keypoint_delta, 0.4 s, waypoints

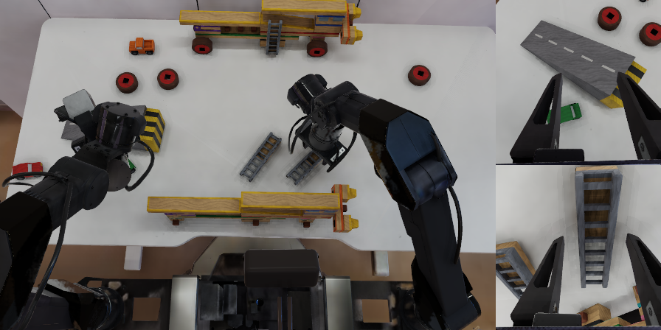R 157 911 335, 0 100 0, 71 0 -71, 53. L -270 752 331, -33 65 69, 88 -5 47, 47. Camera 954, 0 95 32, 100 0 0

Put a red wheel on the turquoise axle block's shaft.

R500526500498500502504499495 L500500500504500502496501498
